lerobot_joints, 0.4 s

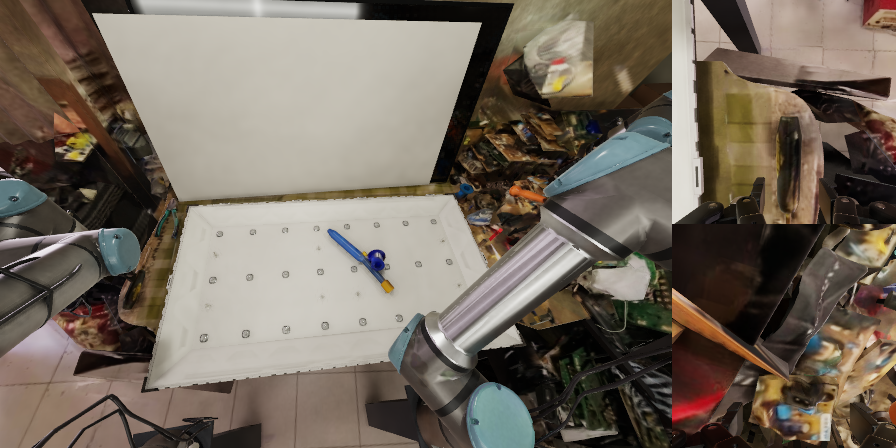R joints 32 -55 66 -104 -79 -74, 551 -833 183, 19 6 -98, -29 96 0, 87. L joints 93 -88 126 -128 -90 7, 415 457 80, 0 0 -100, 8 100 0, 48. Camera 69 2 751, 55 -14 -82, -15 -99 7
{"right_j1.pos": 32.3, "right_j2.pos": -55.5, "right_j3.pos": 66.4, "right_j4.pos": -104.0, "right_j5.pos": -78.7, "right_j6.pos": -74.3, "right_grip.pos": 100, "left_j1.pos": 92.8, "left_j2.pos": -88.1, "left_j3.pos": 126.1, "left_j4.pos": -127.6, "left_j5.pos": -90.1, "left_j6.pos": 7.3, "left_grip.pos": 55}

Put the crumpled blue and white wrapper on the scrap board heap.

{"right_j1.pos": 31.4, "right_j2.pos": -58.0, "right_j3.pos": 65.3, "right_j4.pos": -100.5, "right_j5.pos": -78.7, "right_j6.pos": -75.2, "right_grip.pos": 100, "left_j1.pos": 92.8, "left_j2.pos": -88.1, "left_j3.pos": 126.1, "left_j4.pos": -127.6, "left_j5.pos": -90.1, "left_j6.pos": 7.3, "left_grip.pos": 54}
